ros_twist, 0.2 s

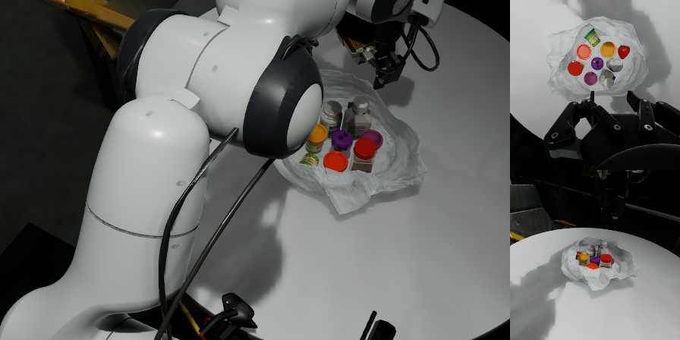R 713 -32 220, 0 3 -100, 63 78 2, 66. Camera -90 -233 1101, 48 27 -83, 48 -87 0

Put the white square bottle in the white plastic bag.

twist: {linear: {x: -0.010, y: -0.013, z: 0.036}, angular: {x: 0.01, y: -0.06, z: 0.00}}
gripper: {position: 0.088}
